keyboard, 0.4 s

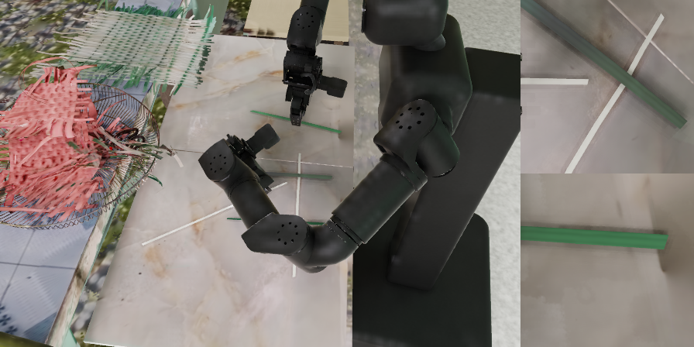R 115 1062 1101, 0 100 0, -29 0 -96, 36. L 4 1070 841, 45 86 24, 47 0 -88, 32. Camera 1110, 0 77 64, 100 0 0

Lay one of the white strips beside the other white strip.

R> d6 f6 w13 e1 L> d1 f1 x1
